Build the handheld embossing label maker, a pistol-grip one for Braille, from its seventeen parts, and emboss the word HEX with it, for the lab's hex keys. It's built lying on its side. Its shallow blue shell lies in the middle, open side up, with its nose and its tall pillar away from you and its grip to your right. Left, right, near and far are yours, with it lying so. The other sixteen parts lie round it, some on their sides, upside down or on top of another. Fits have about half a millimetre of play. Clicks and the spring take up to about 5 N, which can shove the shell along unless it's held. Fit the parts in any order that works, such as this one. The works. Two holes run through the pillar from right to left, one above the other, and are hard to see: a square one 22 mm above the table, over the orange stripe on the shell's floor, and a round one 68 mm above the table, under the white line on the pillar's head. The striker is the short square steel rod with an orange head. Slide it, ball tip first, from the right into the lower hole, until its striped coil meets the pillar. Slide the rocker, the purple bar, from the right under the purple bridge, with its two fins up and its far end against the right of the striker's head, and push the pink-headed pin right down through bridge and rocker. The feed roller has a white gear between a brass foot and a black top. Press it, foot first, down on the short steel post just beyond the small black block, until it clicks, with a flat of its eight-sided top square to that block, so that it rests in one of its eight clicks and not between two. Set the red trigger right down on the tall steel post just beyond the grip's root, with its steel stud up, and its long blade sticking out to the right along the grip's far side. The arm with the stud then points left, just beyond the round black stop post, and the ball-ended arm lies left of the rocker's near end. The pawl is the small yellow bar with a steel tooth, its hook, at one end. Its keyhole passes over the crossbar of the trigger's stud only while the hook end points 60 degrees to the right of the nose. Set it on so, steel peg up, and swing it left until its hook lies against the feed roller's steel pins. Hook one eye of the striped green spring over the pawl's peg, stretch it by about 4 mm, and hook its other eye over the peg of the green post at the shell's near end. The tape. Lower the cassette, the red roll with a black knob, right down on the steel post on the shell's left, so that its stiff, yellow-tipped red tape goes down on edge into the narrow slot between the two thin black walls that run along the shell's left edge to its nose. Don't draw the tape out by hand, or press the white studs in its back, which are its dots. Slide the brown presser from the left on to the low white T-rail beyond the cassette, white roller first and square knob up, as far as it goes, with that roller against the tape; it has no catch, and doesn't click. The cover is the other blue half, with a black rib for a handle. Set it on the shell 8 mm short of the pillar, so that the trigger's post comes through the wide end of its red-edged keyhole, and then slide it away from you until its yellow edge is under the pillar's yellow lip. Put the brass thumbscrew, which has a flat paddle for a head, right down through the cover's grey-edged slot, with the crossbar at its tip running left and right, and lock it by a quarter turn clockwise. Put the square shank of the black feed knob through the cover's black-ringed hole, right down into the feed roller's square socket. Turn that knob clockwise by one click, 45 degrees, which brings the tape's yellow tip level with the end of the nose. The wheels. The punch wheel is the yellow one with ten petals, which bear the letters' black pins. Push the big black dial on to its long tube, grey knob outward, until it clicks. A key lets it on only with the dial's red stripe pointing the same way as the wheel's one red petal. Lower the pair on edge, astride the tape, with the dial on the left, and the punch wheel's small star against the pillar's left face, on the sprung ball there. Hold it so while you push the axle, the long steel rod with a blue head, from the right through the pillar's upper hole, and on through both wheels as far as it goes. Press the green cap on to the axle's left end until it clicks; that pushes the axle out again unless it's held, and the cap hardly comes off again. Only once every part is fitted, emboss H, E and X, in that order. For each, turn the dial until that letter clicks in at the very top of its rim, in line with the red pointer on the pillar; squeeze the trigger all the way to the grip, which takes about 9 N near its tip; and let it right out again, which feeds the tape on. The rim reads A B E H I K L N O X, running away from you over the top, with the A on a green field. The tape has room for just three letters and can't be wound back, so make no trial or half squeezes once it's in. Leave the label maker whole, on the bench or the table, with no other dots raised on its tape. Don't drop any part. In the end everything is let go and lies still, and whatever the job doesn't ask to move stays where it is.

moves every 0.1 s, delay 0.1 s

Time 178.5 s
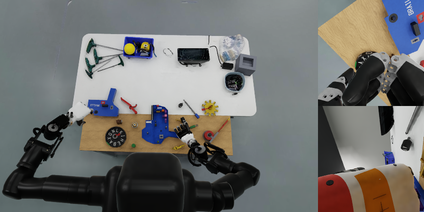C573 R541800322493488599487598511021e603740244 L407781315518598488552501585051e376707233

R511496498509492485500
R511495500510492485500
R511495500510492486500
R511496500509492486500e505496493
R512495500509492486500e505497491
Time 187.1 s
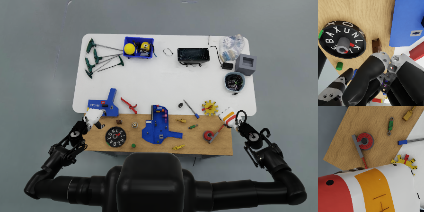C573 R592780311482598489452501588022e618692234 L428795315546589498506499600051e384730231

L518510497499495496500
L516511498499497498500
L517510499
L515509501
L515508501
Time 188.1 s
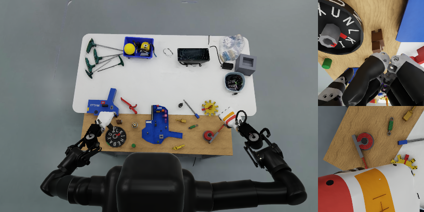C573 R592780311482598489452501588022e618692234 L442804315549587501500499600051e393743232

L516511497
L515509500
L515509501
L515509501e516513498
L515509500e517513497
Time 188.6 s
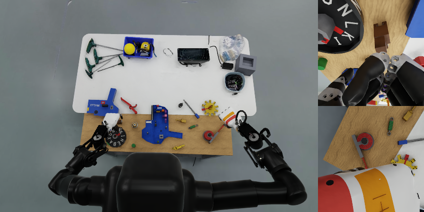C573 R592780311482598489452501588022e618692234 L449809315549587500500500600051e399748233

L518511497
L517512497
L515510500
L515509500
L515509500
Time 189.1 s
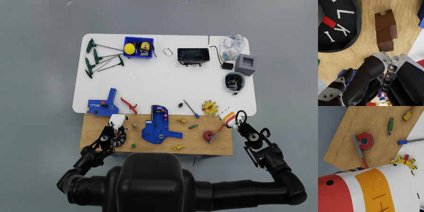C573 R592780311482598489452501588022e618692234 L457815314550587500500500600051e406753233

L515509501
L514508501
L512507501
L510505500
L508504500
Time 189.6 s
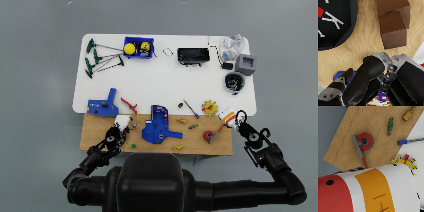C573 R592780311482598489452501588022e618692234 L463819314550587500500500600051e410756235

L506504500
L505504500
L505503500
L505503500
L505503500
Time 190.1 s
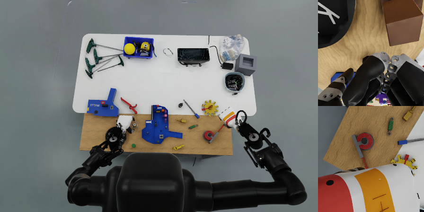C573 R592780311482598489452501588022e618692234 L466821314550587500500500600051e413757235

L504502500
L502501501
hold
L500500500500500500460
L500500500500500500460
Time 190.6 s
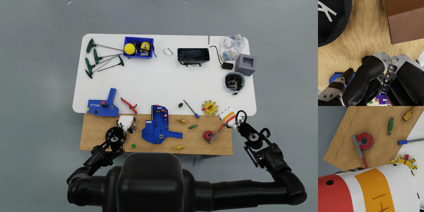C573 R592780311482598489452501588022e618692234 L467821314550587500500500600045e414757236

L500500500500500500468
L500500500500500500468
L500500500500500500468
hold
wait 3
R490500499501500505521 L500490500
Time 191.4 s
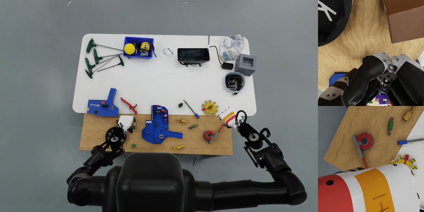C573 R592780311482598489452501588022e618692234 L467821314550587500500500600038e414757236

R481499499502501509521 L500480500
R472500496503502513512 L502475500497498495490
R466500496503503516500 L505475498494497491490
R479502495501502510500 L504485498496499494490
R478502496502502510500 L506490499494498492490
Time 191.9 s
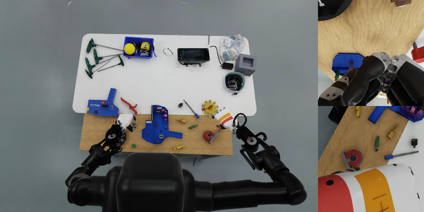C573 R581779311464593494456488589039e619693234 L469811314557582497497505600038e413757236

R469500497503503515500 L508490499490496488490e514506497
R477502496501501511500 L508491500494498492490e514506496
R478502496501501511500 L513493496493499490490
R469499497503502515500 L512490496490497486490
R476502495502501510500 L508493499494498491490
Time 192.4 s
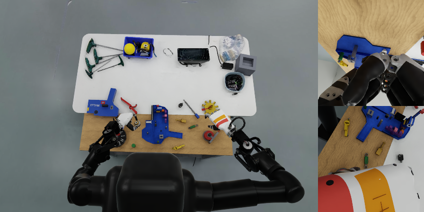C573 R569777310444583501463474589039e619697235 L472807314571570489495520598038e417758235

R476502495501502511500 L509493500494498491490
R469499497503503515500 L510490499490496487490
R477501496501501511500 L507493500494497492490
R477502495501502511500 L509493499494498492490
R470500497503503515500e498531497 L510490499490497487490
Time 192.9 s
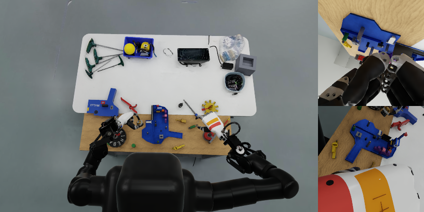C573 R556777309429570507472463589039e618704237 L476803313582555486494533594038e420759237

R475502495501501511500e498527493 L507493500494498491490e494497508
R477503495501502511500 L508494500494498492490e490496508
R470501496503503515500 L505491501491496489490
R476501496502502511500 L503494502494497492490
R477501496501502512500 L507494500493498491490e491496507
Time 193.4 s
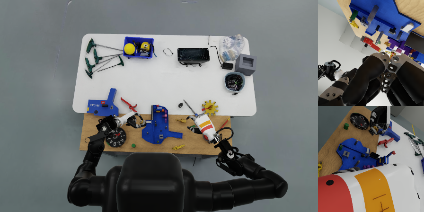C573 R542776308415552513485454587039e616719235 L481798313592536484497548588038e419759240

R470499498503503515500 L510490499490497487490e488494509
R477501496501502511500 L500495503494497494490
R477501496501503512500 L502495501494497493490
R470499498503503515500e472544480 L508490499491496488490
R476501497501502512500 L506494499494498492490e488494506
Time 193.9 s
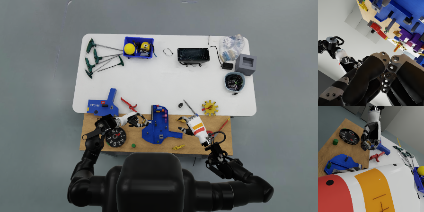C573 R530775307407532518498447585039e609735229 L485794312598515485503560580038e417757243

R477502498501503511500 L504495501494497492490e487493507
R469500499502503513500 L505490503491495488490
R468501500501502511500 L508489501489495486490
R475502503501501505500e471522491 L510489500489496485490
R482502503e477516491 L512489498489496485490e495496505
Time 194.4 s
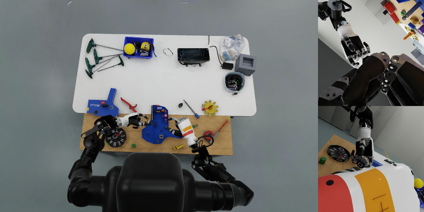C573 R516775307403514521510445583039e596750223 L489788312599492491512571570038e415756244

R486502503 L512489499489496485490e492495506
R493502502 L506490503490495487490
R497501501e488506490 L508490501490495487490
Re487506486 L507494499493497491490e496497503
L506496498494498492490e492495505
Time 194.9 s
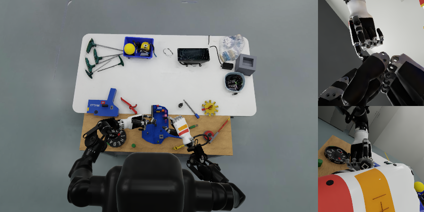C573 R511775308403513521510445583039e588755220 L496782312594466502527578557038e415756245

L501494503494497493490
Re489504489 L504494502494497493490
Re485505486 L505496500496498494490
L504497499496499494490e493495506
L504496499496498494490e490493508
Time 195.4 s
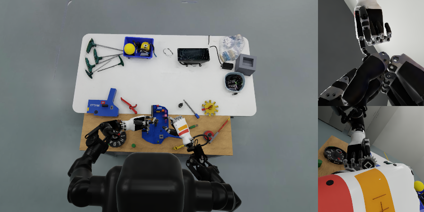C573 R511775308403513522511445583039e584757216 L498780311589455509535579550038e414755246

L499496505497497496490
Re487504489 L501496502497498495490
Re486504489 L503497500497499496490
L502498499e495496505
Le494495505
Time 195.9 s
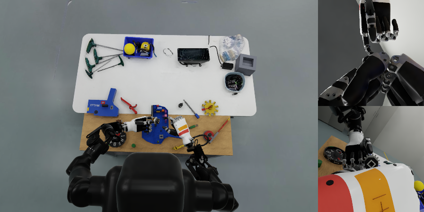C573 R511775308403513522511445583039e581758214 L500778311585449515540579546038e412754248

L497499503
L499498502
L499499502
L500500499
hold
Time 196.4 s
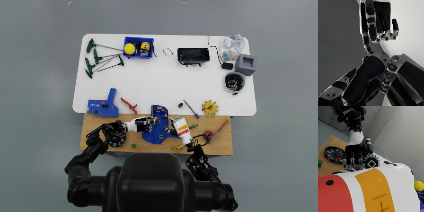C573 R511776308403513522511445583039e580758214 L499778312585449515540579546038e411753249

hold
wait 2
R496500501
R492501503499501500500
R489501504
R490500503
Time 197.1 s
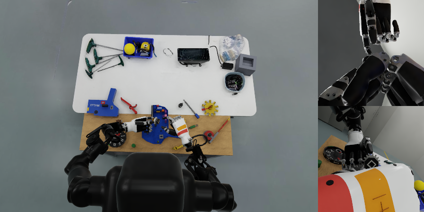C573 R510776309403514522512446583039e579758214 L499778312585449515540579546038e411753249

R492500503
R493500503
R493500502
R495500502
R495499502
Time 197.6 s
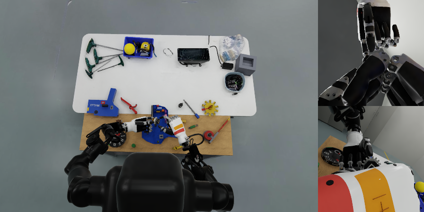C573 R506777310403513522512446583039e577760215 L499778312585449515540579546038e411753249

R495499502
R497499501
hold
R500500501500500500460
R500500501500500500460
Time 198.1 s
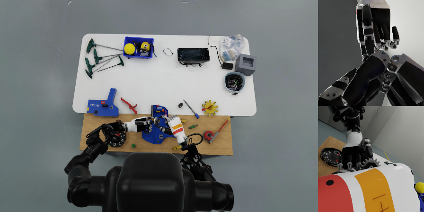C573 R504777310403513522512446583033e576760216 L499778312585449515540579546038e411753249

R500500500500500500479
R500500500500500500479
R500500500500500500479
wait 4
L500500500500500500521
L500500500500500500521
L500500500500500500517
L500500500500500500505
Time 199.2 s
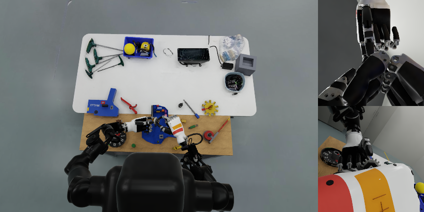C573 R504777310403513522512446583027e576760216 L499778312584449515540579546045e411753249

hold
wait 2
L492505499
L484510497
L472514499503501504500
L466513500507503507500e480486506
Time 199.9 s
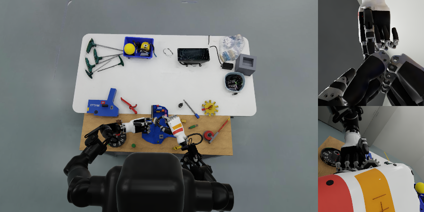C573 R504777310403513522512446583027e576760216 L496780310585449513541579546046e409752249

L466508503510505510500e478481511
L468501506513506512500
R499504502502495494490 L471498507514507512500
R498508503504490489490 L473497505514507512500
R499508504505488486490 L473496506514507512500
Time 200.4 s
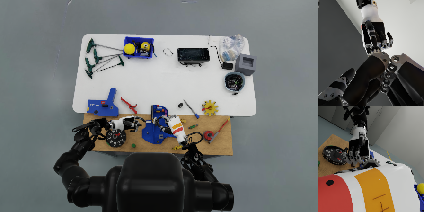C573 R504778310403518518505444583027e577760218 L481783310593464494533575557046e401745252

R499509504505488486490 L474496505514507512500
R498509505506488487490 L474496506514507512500
R498509505506488486490 L474496505513507512500
R498509505505488486490 L474496505513507512500e485479506
R499508504505488487490 L475495505514507512500e486478505
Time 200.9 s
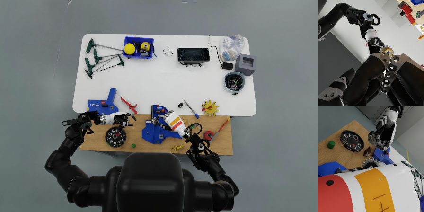C573 R503783312409541500473440575027e584757230 L469783310596488475526567569046e394737254

R499509504505488486490e515487531 L473494507514507512500
R498509505505488486490e515484533 L474495505514508511500
R499509506505488486490 L475496505514508511500
R499508505505488486490 L476495504513507511500
R498508505505488486490 L475495504513507512500e488478499
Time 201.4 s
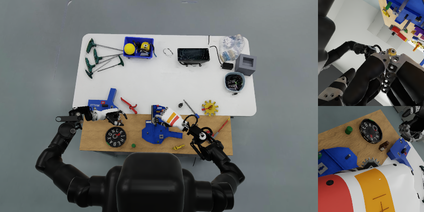C573 R503789314425564485441445560027e590750246 L455783312590518461524553581046e388728254

R498508505506488487490e505481533 L475496504514507512500e488477499
R498508505505488487490e505477535 L474494507515507512500
R500509506506488485490 L474495505514507512500
R498508506506488486490 L475496504513507511500
R497508505505488487490 L475496503513507511500
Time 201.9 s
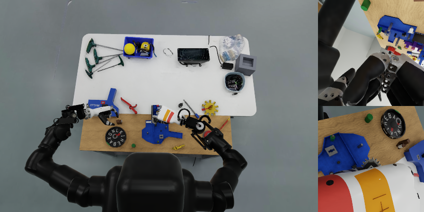C573 R503793316445581479420457542027e591743259 L444783312579544457526539588046e383720253

R496507504505488487490e493477532 L475496503513507512500
R496507504505488487490e491473533 L475496502513508512500
R499508506506488486490 L475497502513508511500
R497508506505488486490 L475498502513507511500
R495509504505487486490 L475498501513507512500
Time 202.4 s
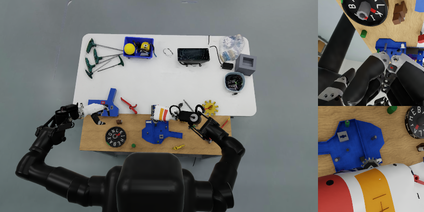C573 R502799318474594477404478518027e585733273 L430782314559571462533522592046e379712248

R495508504505487487490e479477525 L475498500512507512500
R495509503505488487490e476476525 L475498500512507512500
R497510506506488486490 L475499500513508512500
R496514503503492491490 L475499499512508511500
R496517501501496496490 L477499499511506510500
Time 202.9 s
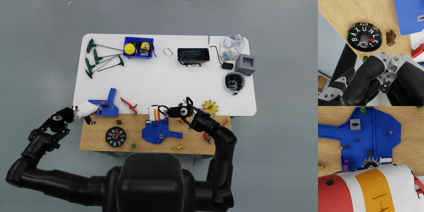C573 R501803321498598482400498499027e576726282 L419781315539588473542510590046e377705243

R498514499e487495506 L484499499507504507500
R498510497e490491507 L487500499505503506500
R500507501 L488499500506504506500
R499506500 L488500500506503506500
R499505499 L490500500504502504500
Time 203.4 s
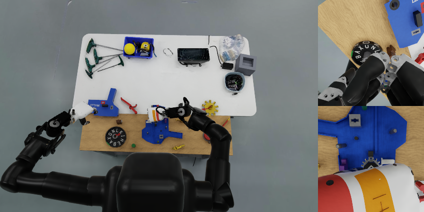C573 R501809321501598482400500497027e570724284 L411781316526595482548503588046e376701240

R499505498e494495503 L494500499502502503500
R499503498e494493504 L494499499503502503500
L494499500503502503500
L492500500503502503500
R498500499 L493500501504502503500
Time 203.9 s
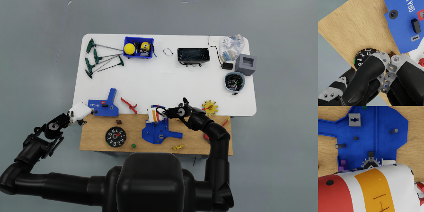C573 R501810321501598482400501497027e569723285 L408781316520597487551501586046e376698238

R498500499 L494500500502501502500
L497500499
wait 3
R501500500
R502500500500501499490
R502502500
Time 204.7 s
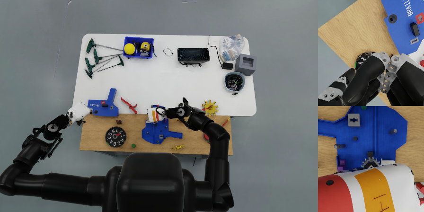C573 R500810320501598482400501497027e569723285 L406781316518598489552500585047e376698238

R502504501
R502505501
R501505499
R501504498
R501504499
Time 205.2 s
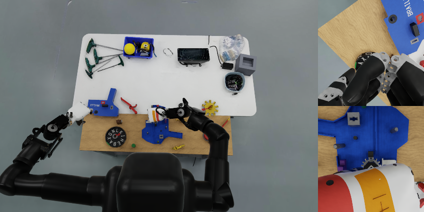C573 R501812321501598482400501498027e568724285 L406781316518598489552500585047e376698238

R501506499
R501508499e494501501
R501509499e494500501
R500508500
R500508500
